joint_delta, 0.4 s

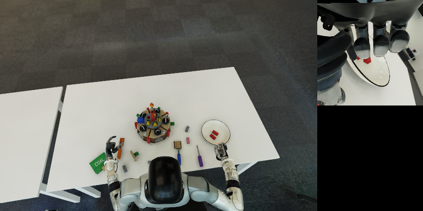R joints 32 -59 -10 -3 -92 -9 -15, 237 -362 53, 37 -56 -74, -87 -49 -6, 50, tips -16 -65 138, -16 -129 135, 2 -82 86, 16 -84 82, 28 -86 76. L joints 17 19 20 -4 -14 2 -10, 297 258 116, 71 -69 15, 70 71 -5, 48, tips 13 67 138, 11 128 135, 17 82 84, 30 83 78, 44 87 71. Camera -136 10 1121, 56 0 -83, -2 -100 -2

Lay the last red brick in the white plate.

R462498545577474483451503t500500500i500500500m500500500r500500500 L500500500500500500500499t500500500i500500500r500500500
